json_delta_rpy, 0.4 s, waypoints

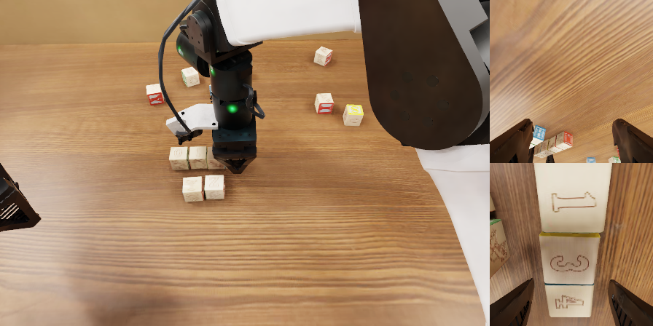R 359 18 22, -1 -2 -100, 100 1 -1, 61. L 215 292 110, 16 -19 -97, 70 71 -2, 62. Camera 10 9 442, 62 -1 -79, -2 -100 -1

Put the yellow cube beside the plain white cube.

{"right": {"position": {"x": 10.6, "y": -2.0, "z": 60.1}, "rotation": {"roll": 2.0, "pitch": -2.3, "yaw": -0.5}, "grip": 0.68}, "left": {"position": {"x": -0.1, "y": 0.0, "z": -0.1}, "rotation": {"roll": -0.1, "pitch": 0.1, "yaw": 0.1}}}
